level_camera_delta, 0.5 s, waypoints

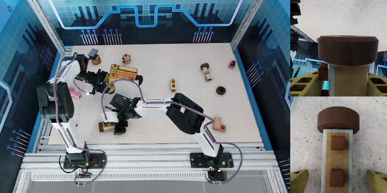R -181 909 345, -57 81 -11, -21 -1 98, 75. L -180 775 507, 84 55 -3, -6 16 99, 42. Camera 933, -2 87 49, 100 2 0

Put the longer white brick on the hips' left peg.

R497504499498501500501 L500500500500500500487
